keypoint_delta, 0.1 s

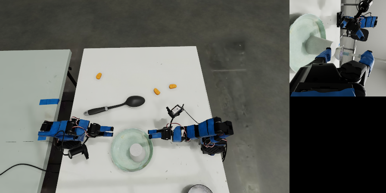R 20 713 204, -98 17 7, 18 88 45, 75. L -147 691 196, 94 33 -7, 33 -94 1, 64. Camera 844, 0 88 47, 100 1 0

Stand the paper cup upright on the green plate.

R498496494498512484503505510 L500500500499504500501496500
